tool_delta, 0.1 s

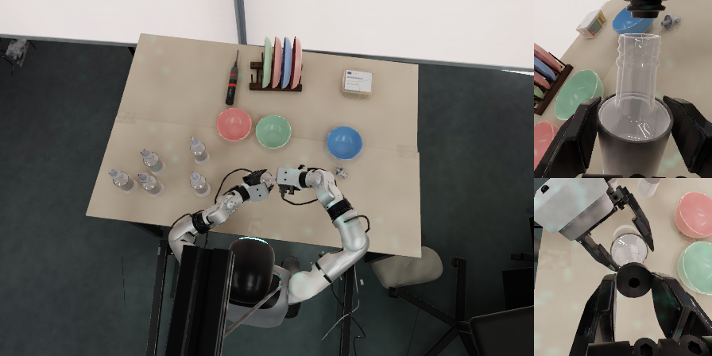R 46 1173 352, -65 73 21, 12 -17 98, 28. L 4 1243 376, 72 40 56, 36 48 -80, 53. Camera 1367, 0 96 29, 100 0 0

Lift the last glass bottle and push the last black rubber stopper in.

R506503497498501498489 L503492499503501501489
